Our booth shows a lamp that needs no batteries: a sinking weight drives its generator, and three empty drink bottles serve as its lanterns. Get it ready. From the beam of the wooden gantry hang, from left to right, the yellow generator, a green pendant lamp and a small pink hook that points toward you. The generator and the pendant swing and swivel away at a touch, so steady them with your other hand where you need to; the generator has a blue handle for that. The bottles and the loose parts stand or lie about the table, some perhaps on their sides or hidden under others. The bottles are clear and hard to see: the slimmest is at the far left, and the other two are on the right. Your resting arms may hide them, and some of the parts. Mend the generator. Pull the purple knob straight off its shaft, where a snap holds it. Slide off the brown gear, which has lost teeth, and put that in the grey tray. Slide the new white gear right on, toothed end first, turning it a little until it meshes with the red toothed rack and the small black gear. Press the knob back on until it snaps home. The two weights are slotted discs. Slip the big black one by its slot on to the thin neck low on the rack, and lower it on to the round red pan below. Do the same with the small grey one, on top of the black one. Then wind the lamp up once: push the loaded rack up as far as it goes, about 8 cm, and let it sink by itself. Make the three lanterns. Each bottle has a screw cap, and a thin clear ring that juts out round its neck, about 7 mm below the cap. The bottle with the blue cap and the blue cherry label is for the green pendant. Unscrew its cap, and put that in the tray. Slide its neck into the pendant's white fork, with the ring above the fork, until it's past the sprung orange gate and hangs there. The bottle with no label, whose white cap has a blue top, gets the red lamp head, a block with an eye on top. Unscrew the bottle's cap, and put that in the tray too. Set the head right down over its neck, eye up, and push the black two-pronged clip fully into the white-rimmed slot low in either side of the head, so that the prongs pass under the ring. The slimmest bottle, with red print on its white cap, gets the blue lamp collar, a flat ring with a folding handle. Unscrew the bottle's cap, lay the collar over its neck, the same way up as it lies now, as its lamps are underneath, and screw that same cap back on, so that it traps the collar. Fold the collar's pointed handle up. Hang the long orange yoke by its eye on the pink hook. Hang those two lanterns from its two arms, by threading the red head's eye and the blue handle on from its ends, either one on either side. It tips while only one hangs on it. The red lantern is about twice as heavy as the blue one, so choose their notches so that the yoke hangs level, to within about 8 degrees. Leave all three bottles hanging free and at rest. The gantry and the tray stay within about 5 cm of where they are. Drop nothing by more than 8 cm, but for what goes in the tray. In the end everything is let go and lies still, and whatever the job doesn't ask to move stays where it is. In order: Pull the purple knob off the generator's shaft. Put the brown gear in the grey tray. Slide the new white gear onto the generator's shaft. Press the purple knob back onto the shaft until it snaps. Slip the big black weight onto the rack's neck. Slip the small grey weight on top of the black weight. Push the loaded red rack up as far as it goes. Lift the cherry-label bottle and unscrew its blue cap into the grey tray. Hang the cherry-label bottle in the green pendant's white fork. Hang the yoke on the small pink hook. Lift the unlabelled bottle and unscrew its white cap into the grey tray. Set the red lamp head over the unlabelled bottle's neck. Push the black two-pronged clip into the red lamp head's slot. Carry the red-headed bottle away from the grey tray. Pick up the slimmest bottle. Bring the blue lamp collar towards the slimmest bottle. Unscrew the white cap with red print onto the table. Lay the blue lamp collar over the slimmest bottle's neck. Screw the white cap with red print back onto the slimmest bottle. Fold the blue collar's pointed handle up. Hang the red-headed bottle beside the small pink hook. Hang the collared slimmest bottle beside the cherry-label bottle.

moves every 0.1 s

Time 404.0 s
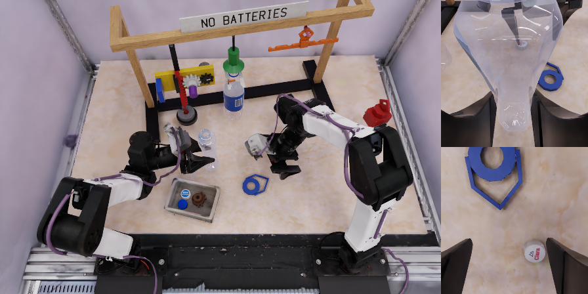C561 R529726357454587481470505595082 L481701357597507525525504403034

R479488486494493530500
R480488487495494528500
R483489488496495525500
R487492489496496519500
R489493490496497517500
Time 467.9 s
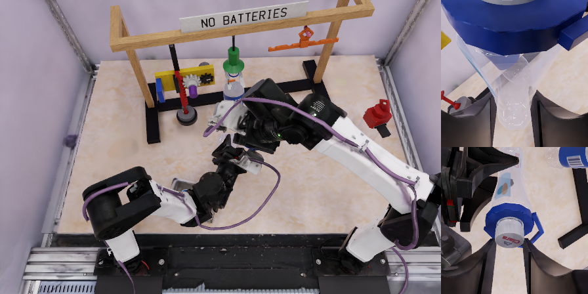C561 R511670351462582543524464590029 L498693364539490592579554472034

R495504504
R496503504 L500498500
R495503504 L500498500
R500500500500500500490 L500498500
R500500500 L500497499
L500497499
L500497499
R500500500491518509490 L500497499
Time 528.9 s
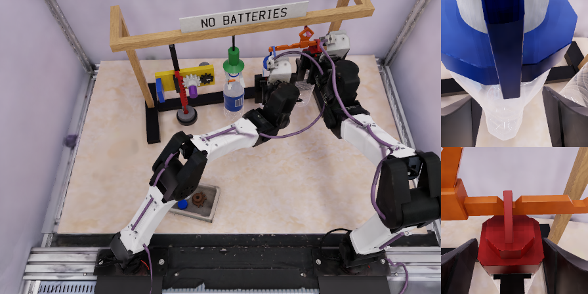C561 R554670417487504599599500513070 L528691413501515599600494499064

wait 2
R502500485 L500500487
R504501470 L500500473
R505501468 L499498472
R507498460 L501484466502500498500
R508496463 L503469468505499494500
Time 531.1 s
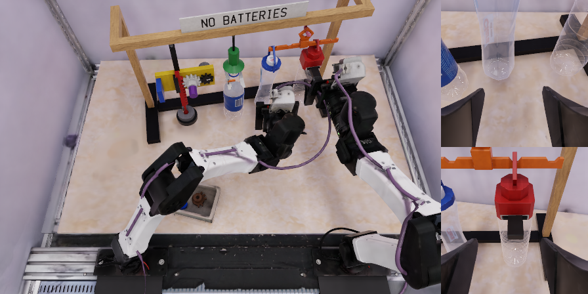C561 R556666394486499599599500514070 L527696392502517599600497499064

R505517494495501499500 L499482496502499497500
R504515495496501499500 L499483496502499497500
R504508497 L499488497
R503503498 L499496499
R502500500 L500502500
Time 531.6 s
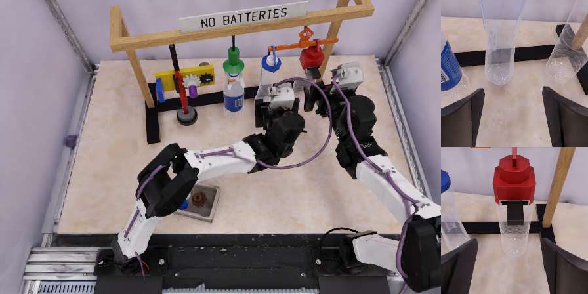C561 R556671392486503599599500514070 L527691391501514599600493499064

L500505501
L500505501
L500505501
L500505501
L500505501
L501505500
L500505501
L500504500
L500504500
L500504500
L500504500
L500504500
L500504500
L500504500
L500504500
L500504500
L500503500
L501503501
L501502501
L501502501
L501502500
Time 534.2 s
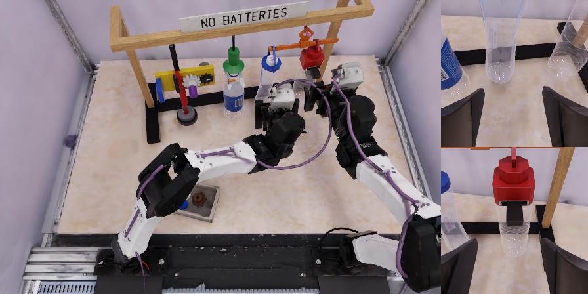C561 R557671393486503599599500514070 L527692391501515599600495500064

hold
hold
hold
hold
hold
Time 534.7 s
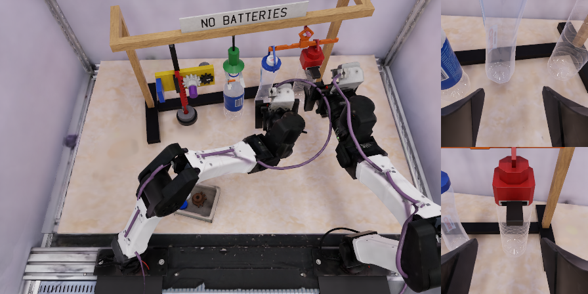C561 R557671393486503599599500514070 L527692391501515599600495500064

hold
hold
hold
hold
hold
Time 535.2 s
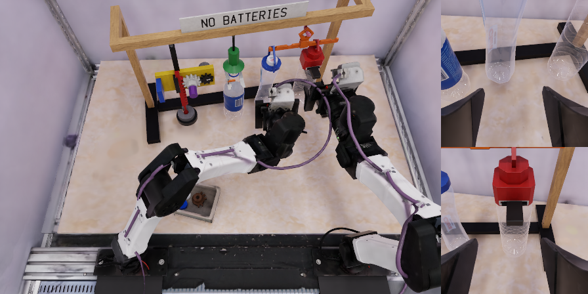C561 R557671393486503599599500514070 L527692391501515599600495500064

done
